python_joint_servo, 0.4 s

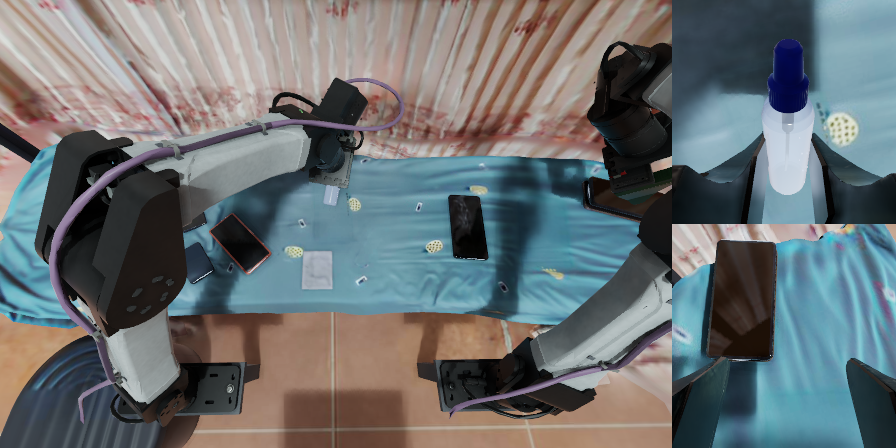R joints -22 120 102 -66 60 82, 342 -557 138, -27 -83 -49, -95 30 2, 86. L joints -36 121 92 -32 -9 -19, 405 8 50, 48 -15 -86, -25 -97 3, 28. Camera 56 7 563, 42 0 -91, -1 -100 0
right.servo_j([-0.379, 2.095, 1.784, -1.146, 1.054, 1.425])
right.gripper.move(0.086)
left.servo_j([-0.625, 2.107, 1.605, -0.565, -0.155, -0.338])
left.gripper.move(0.028)

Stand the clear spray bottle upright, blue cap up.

right.gripper.move(0.087)
left.servo_j([-0.728, 1.996, 1.289, 0.070, -0.388, -0.324])
left.gripper.move(0.010)
